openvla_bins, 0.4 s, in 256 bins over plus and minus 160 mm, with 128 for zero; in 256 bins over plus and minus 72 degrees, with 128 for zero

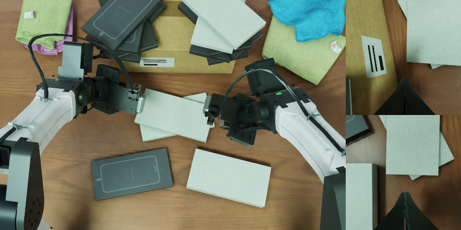R 122 26 872, -42 19 89, 26 -91 32, 0. L -107 -66 894, 54 -9 84, -23 94 25, 0. Camera 904, 0 -35 -94

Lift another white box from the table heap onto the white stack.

128 128 129 128 128 128 0 128 128 128 128 128 128 0
